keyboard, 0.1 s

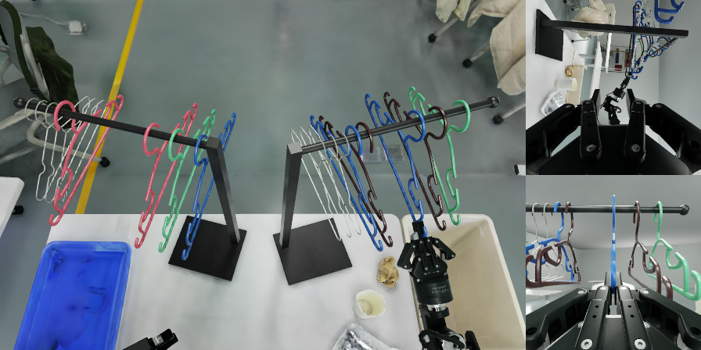R 337 800 303, -19 -41 89, 98 2 22, 6. L -214 886 83, 82 5 56, 0 -100 9, 39. Camera 1223, -1 88 48, 100 1 0

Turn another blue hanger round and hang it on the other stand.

R> x6 L> z2
